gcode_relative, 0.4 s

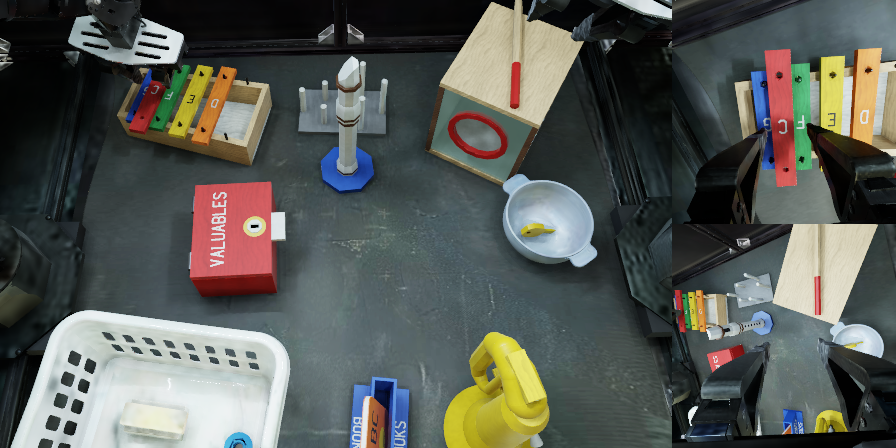R 148 -211 332, 43 24 -87, -19 -92 -35, 45. L 292 282 90, 25 -8 -96, -25 -97 1, 38. Camera -296 21 770, 45 -1 -89, -2 -100 -1

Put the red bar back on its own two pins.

T2 G91 G1 X0.3 Y0.0 Z-0.2 A0.0 B0.0 C0.0 S38.9
